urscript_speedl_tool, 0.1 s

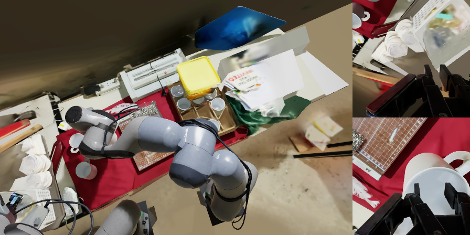R -373 1023 279, 0 100 4, -36 3 -93, 42. L -557 746 -49, -46 87 19, -38 0 -92, 20. Camera 1200, 0 94 35, 100 0 0

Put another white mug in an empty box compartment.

speedl(in_tool([0.196, -0.205, -0.014, 0.00, 0.00, 0.91]), a=5) # right
rq_move(19) # right
speedl(in_tool([0.036, -0.217, 0.125, 0.18, 0.23, 0.32]), a=5) # left
rq_move(197) # left
